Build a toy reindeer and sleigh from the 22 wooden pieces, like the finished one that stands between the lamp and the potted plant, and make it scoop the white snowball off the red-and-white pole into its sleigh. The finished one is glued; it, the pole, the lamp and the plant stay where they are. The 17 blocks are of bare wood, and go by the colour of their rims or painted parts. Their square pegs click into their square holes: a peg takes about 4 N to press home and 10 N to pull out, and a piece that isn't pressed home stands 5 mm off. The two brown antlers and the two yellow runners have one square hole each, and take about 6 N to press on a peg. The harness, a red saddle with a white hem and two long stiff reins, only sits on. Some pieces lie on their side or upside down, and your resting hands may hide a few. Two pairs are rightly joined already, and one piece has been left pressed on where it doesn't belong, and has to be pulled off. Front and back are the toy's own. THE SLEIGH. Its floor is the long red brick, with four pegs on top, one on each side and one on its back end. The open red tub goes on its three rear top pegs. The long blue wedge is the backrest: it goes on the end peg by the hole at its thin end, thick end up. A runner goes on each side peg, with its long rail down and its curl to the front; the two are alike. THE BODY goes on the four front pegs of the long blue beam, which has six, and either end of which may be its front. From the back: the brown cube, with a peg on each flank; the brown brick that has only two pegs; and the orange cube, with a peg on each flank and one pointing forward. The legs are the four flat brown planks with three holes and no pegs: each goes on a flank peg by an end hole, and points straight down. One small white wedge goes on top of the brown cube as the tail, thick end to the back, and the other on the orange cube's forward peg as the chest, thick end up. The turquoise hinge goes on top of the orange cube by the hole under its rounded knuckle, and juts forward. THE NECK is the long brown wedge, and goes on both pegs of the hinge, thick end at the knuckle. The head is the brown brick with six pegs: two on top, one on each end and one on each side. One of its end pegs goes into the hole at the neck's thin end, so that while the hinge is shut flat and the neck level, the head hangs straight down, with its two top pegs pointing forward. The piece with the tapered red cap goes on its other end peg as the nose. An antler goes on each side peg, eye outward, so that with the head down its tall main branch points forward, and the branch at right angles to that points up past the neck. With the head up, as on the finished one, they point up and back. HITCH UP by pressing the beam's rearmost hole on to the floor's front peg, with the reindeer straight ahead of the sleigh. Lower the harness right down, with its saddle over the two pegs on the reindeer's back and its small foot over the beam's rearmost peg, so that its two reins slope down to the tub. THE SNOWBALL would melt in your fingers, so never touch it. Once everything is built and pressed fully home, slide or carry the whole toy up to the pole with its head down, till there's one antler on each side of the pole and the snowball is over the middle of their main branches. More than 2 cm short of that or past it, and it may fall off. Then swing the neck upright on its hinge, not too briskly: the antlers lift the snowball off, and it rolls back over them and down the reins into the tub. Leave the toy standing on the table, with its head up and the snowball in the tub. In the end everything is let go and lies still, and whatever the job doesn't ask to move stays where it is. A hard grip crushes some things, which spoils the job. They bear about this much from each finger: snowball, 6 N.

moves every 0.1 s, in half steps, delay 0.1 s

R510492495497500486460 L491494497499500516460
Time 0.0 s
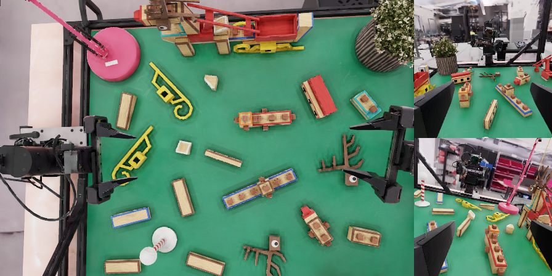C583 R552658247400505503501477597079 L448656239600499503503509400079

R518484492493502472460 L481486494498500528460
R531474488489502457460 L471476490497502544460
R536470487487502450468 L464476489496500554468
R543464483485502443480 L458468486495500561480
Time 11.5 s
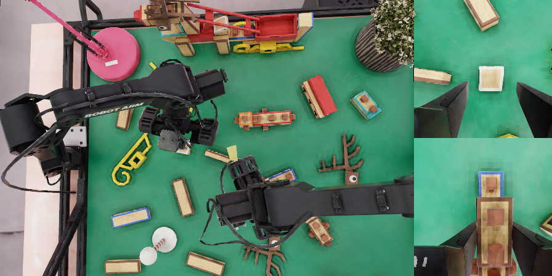C583 R503696219479596483459507591031 L460694253489586451403501523049

R503510500501500499490
R504510501
R503510500
R504514501
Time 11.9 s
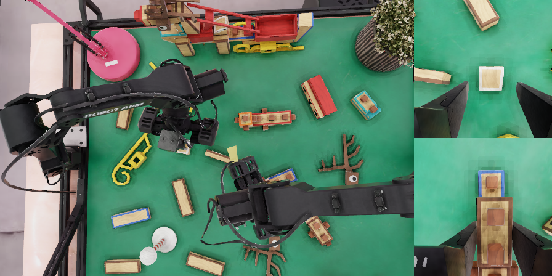C583 R503697219479596483459506591031 L460694253489586451403501523049

R504514501501500496490
R504516501
R504516501
R507518501
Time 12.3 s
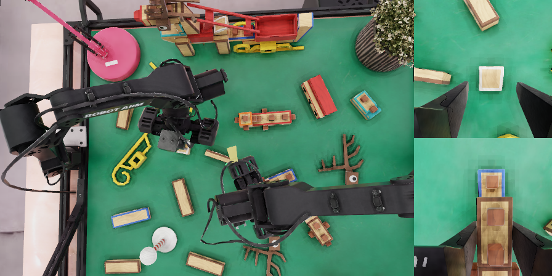C583 R503698219479596484459507591031 L460694253489586451403501523049

R507518501
R500500500500500500490
R500500500
R503504500
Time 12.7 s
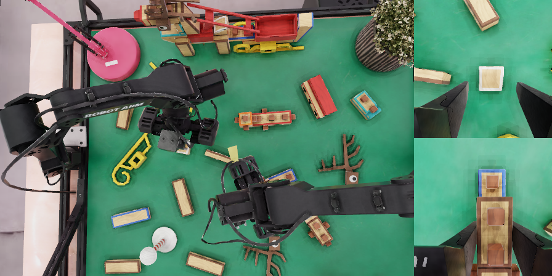C583 R503698219478596483459506591031 L460694253489586451403501523049

R504504501
R500498500500500500490
R496490499500500503490
R496492499
R497496500
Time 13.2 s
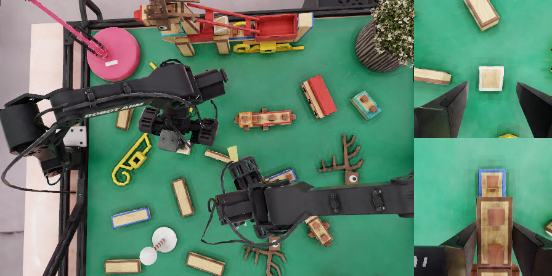C583 R503698219478596483459506591031 L460694253489586451403501523049

hold
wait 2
L500514492
L498530485
L495536479
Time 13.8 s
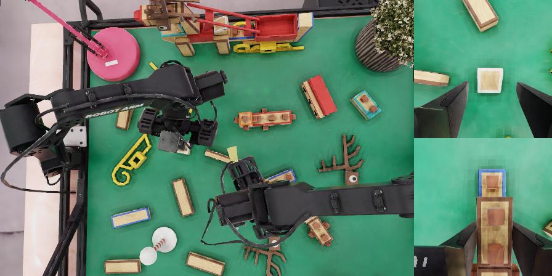C583 R503697219478596483459506591031 L460696251489586450403501523049

L495536479
L497530483
L498524487
L498512493
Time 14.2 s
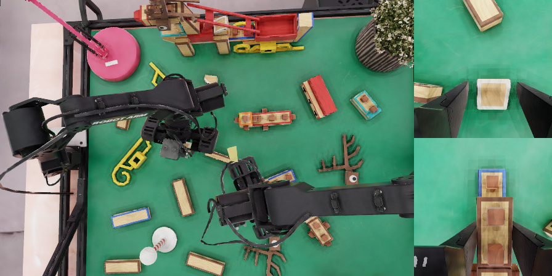C583 R503697219478596483458506591031 L459702248490586451403501523049

L498506496
L501502499499500501467
L500502497499500501467
L500500500499500499479
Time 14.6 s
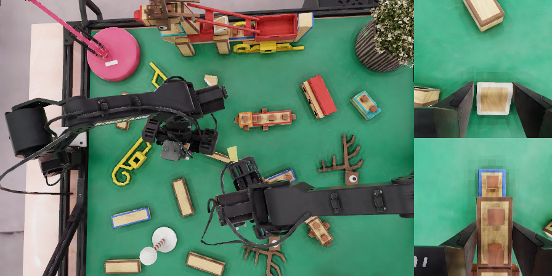C583 R503697219478596483458506591031 L459703247489586450403501523035

L499502499500500500487
L500502500500500500487
L500500500500500500487
hold
R500500500500500500514
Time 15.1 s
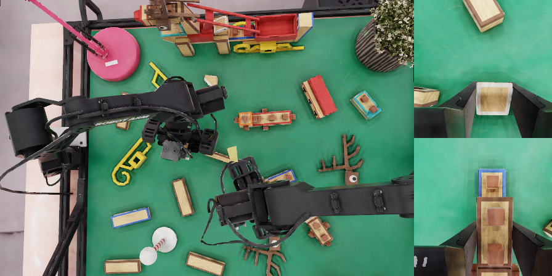C583 R503697219478596483459506591031 L459703247489586450403501523031

R500500500500500500514
R500500500500500500511
hold
hold
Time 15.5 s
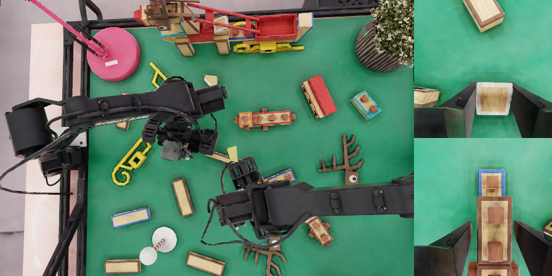C583 R503697219478596483459506591043 L459703247489586450403501523031

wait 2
R510474504 L503472500501498501490
R517444508 L506444500503496503490
R531416523499506507500 L526440505516476509490
R542406539499510513500 L541452506528458517490
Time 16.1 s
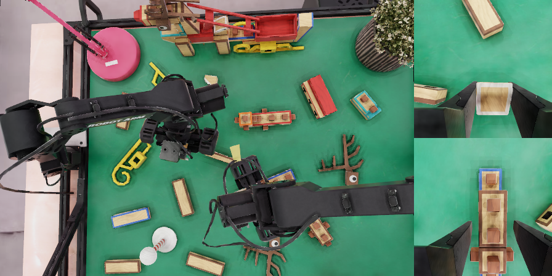C583 R506687221476596483459506591043 L460695247489587452402497518031

R558404552499512516500 L554470504535444519490
R569406556499514518500 L561482502535438516490
R581412556499514521500 L562490498532434510490
R587422556501516523500 L565492495531430505490
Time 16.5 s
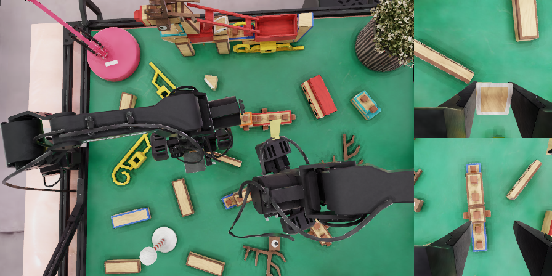C583 R517670230464592485466502594043 L470691246493595469403486480031

R585440549502516521500 L565494492527430498490
R581452542502514518500 L566494488524430495490
R568470533502512515500 L567492483519428491490
R559480528502510513500 L567490481518428487490
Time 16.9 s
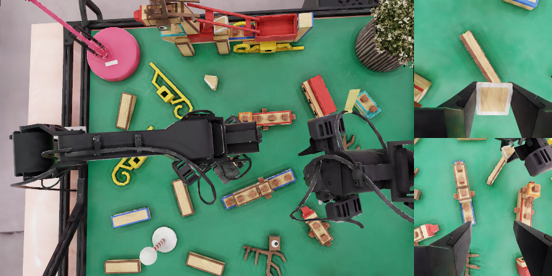C583 R533657240450586491476497597043 L483690242505599487424495435031

R532492513500504506500 L566488476512428481490
R512498505 L564488475509430478490
L564484469505430474490
L564484467502430472490
